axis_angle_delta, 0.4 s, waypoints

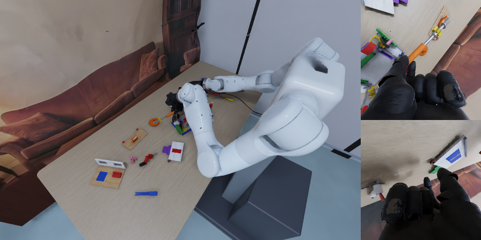R 611 -217 45, 33 81 -49, -90 43 11, 30, tips 6 -129 190, 5 -168 192, -6 -136 119, 4 -135 105, 26 -135 103. L 497 84 159, -13 4 -99, 95 -28 -14, 12, tips 22 141 187, 22 164 183, -2 143 106, 14 142 90, 39 133 86. Camera 75 610 843, 39 -54 -75, -81 -59 0

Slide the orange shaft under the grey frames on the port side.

right position: 0.0 0.2 0.0; rotation: 0.93 -0.35 -0.08 0.3; gripper: 2.9
left position: -2.6 -9.4 -1.4; rotation: -0.30 -0.94 -0.14 6.6; gripper: 0.0; thumb: 0.0 0.0 0.0; index: 0.0 0.0 0.0; little: 0.0 0.0 0.0
